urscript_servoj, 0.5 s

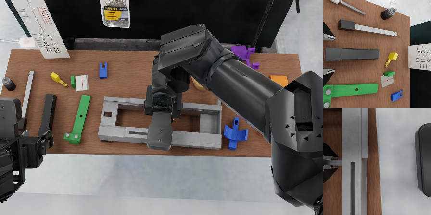R joints -72 -2 103 -38 26 -45 55, 490 -11 130, -1 2 -100, 3 100 2, 8. L joints 10 23 4 -123 50 68 32, 420 283 150, 64 3 -77, 4 -100 0, 45. Camera 144 -27 936, 42 2 -91, 5 -100 0
servoj([-1.2563, -0.0381, 1.7954, -0.6690, 0.4514, -0.7873, 0.9686]) # right
rq_move(235) # right
servoj([0.1812, 0.4085, 0.0705, -2.1470, 0.8811, 1.1867, 0.5567]) # left
rq_move(147) # left

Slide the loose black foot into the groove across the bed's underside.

servoj([-1.2078, -0.2553, 1.6886, -1.3031, 0.4028, -0.0846, 1.2267]) # right
rq_move(255) # right
rq_move(149) # left
